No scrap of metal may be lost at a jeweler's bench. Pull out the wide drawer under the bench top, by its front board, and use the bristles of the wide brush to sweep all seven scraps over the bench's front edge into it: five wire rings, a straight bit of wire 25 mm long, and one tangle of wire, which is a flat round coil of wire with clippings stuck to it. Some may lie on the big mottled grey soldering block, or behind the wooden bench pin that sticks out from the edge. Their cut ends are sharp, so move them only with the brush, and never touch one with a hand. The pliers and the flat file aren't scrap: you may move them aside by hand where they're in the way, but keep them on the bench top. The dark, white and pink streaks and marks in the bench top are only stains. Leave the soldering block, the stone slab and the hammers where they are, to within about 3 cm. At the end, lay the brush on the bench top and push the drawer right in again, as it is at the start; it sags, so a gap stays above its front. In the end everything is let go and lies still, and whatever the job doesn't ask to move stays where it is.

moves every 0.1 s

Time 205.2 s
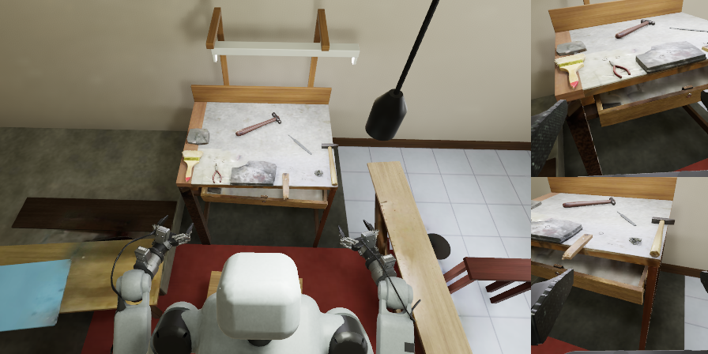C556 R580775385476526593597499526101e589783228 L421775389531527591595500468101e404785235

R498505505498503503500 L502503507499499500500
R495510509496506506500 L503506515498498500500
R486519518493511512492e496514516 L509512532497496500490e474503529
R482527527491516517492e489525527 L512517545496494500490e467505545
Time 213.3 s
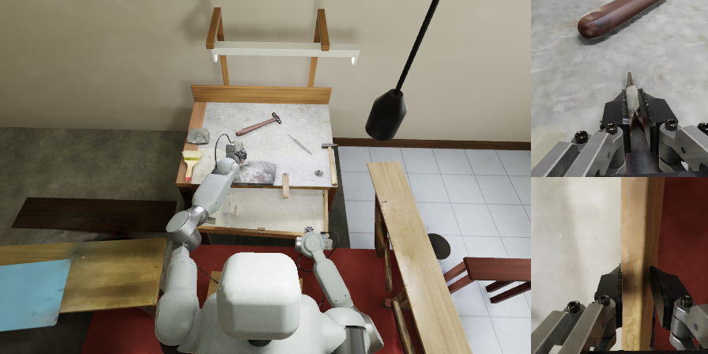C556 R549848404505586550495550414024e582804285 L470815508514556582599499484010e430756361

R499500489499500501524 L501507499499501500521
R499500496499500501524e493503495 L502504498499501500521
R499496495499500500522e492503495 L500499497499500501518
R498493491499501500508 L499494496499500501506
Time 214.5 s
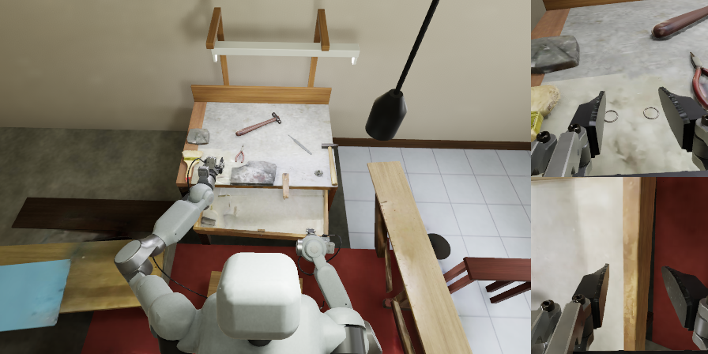C556 R548837396505586550494550414047e580805281 L439805484509536593600500491045e388764334

R499502498 L452506455508497499508e464508448
R499502497 L451506459508498499505e470506450
R499501498 L446510465507497499500
R499501498 L444512471505497500500
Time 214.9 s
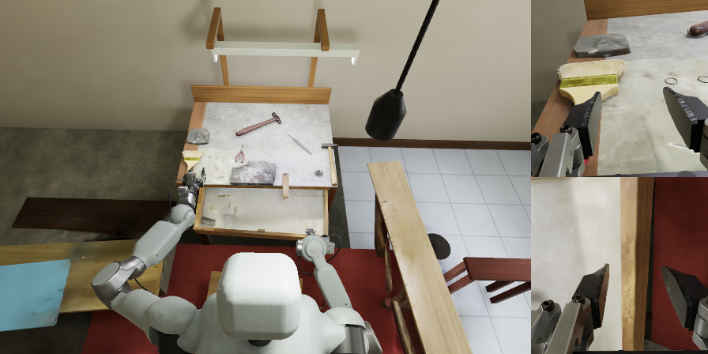C556 R548838395505587550494550414047e580805281 L420805471505525597600499495051e377764318

Re496502497 L459511480503498500500
Re496502497 L471509487
L489506494
L494504498e501504496
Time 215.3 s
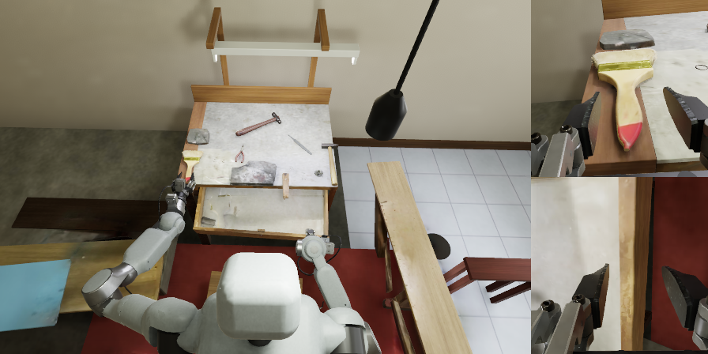C556 R548838395505587549494550413047e579806280 L408807466504522597600500496051e372762311

L499503499e502505498
L500504499
L501504499
L501504499
L501503499
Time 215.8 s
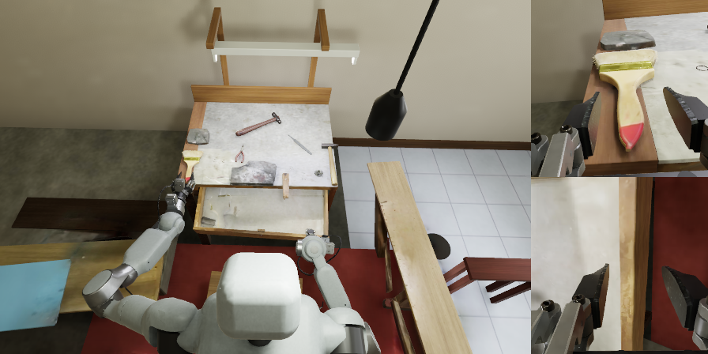C556 R548838395505587549494550413047e579806280 L408807466504522597600500496051e372763311

L501503500
hold
hold
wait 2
L500502501
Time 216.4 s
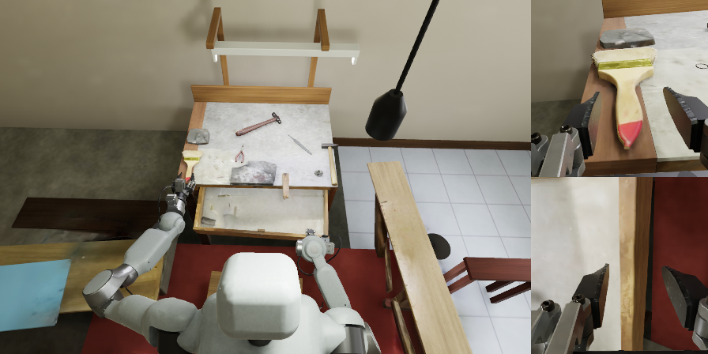C556 R548838395505587549494550413047e579806280 L408808466504522597600499496051e373764311

L500504503
L500508508
L500512511
L499513513
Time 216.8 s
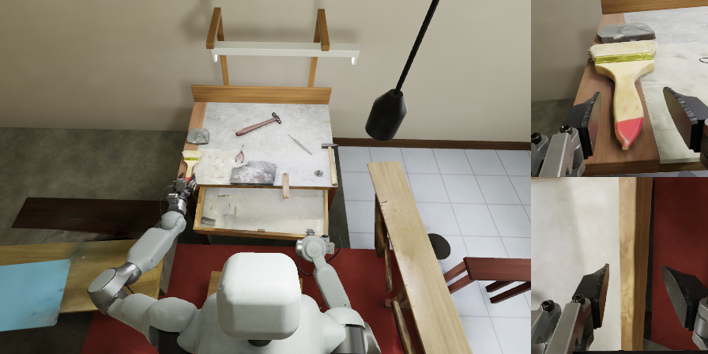C556 R548838395505587549494550413047e579806280 L408811468504523597600499496051e375766313

L498513513
L498509510
L498505506
L499502503501500500460
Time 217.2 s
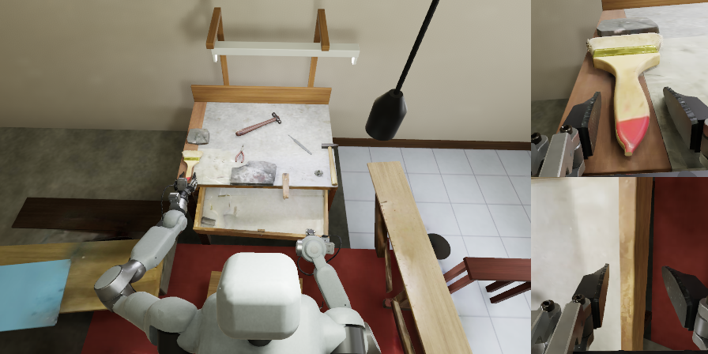C556 R548838395505587549494550413047e579806280 L408815472504522597600499496046e378768316

L500501501501500500460
L500501500500500501460
L500501500500500501478
L501501500500500500482
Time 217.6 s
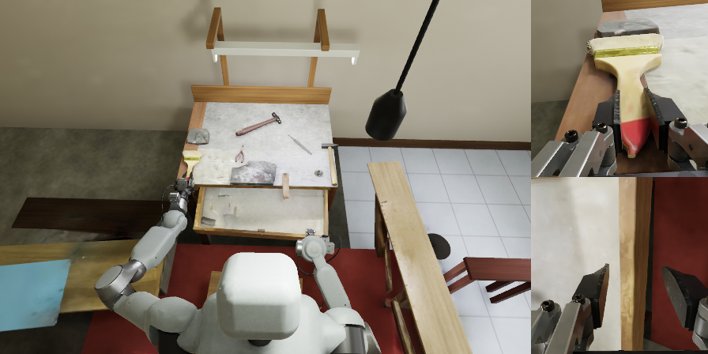C556 R548838395505587549494550413047e579806280 L408815472504522598600500496019e378768316

L501501500500500500482
L500501500500500500482
L501501495500499500490
L502501490500497500490
L506501478500495500490
L509501469500493500490
